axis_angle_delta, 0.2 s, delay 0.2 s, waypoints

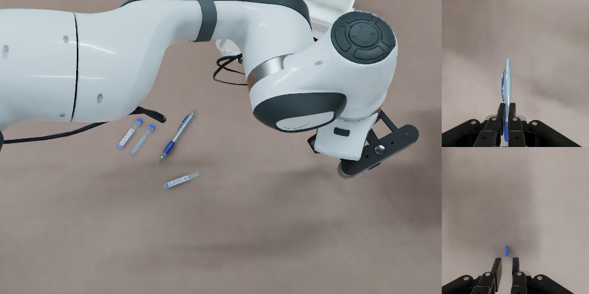R 439 -538 36, 0 -1 -100, 100 4 0, 17. L 355 -230 74, 11 -19 -98, -43 87 -22, 8. Camera 0 -3 799, 43 -1 -90, 0 -100 1

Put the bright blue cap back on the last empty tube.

right position: -0.1 0.0 0.1; rotation: 0.86 -0.50 0.08 0.3; gripper: 1.7
left position: -0.3 -0.8 -2.7; rotation: -0.56 -0.02 -0.83 1.5; gripper: 0.5
